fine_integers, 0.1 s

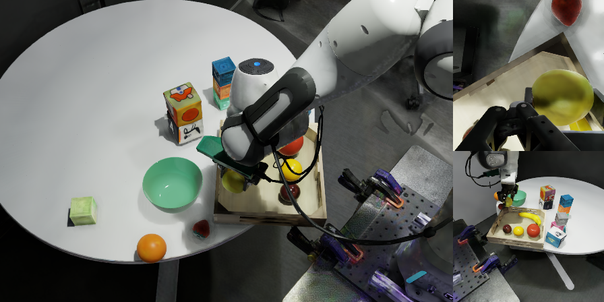R 459 138 121, -3 19 -98, 99 15 0, 61. Camera 85 590 1110, 37 -42 -83, -75 -66 0
45879,13837,12132,-19478,-22608,-1901,6135

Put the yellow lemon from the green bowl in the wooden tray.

44068,11988,8651,-18874,-23488,-1523,2193
